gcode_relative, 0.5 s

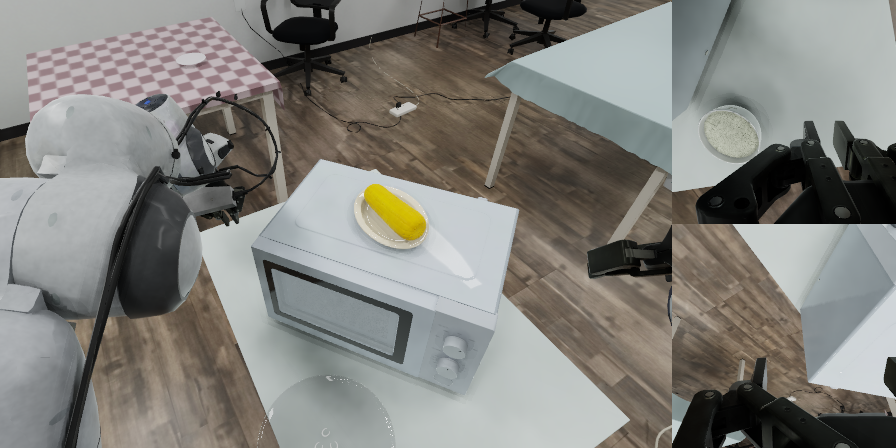R 346 -336 407, 47 -1 -88, 4 100 1, 88. L 696 298 161, 19 -18 -97, -14 97 -20, 19. Camera 11 13 826, 71 4 -70, 3 -100 -3

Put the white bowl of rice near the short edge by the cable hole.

T2 G91 G1 X46.6 Y-13.6 Z-10.3 A-0.6 B1.2 C1.0 S18.6
